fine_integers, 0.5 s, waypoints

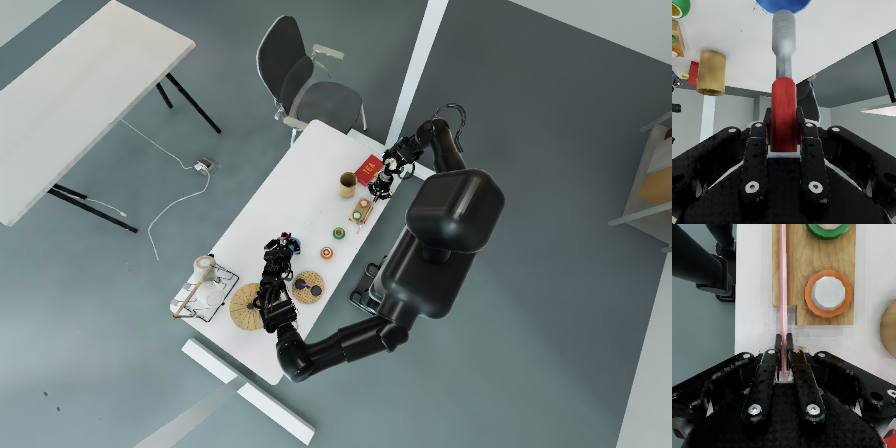R 253 -289 27, -1 34 -94, 100 4 0, 7. L 456 133 259, 40 -72 -57, 87 49 0, 26. Camera 147 261 1297, 16 -25 -95, -85 -53 0
25296,-28880,2703,-19903,-20674,-3500,692,45618,13318,25894,11339,19315,-5925,2626

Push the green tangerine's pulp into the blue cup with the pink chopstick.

25348,-28802,5545,-19939,-20684,-3477,0,45630,13299,23876,11279,19388,-5825,592
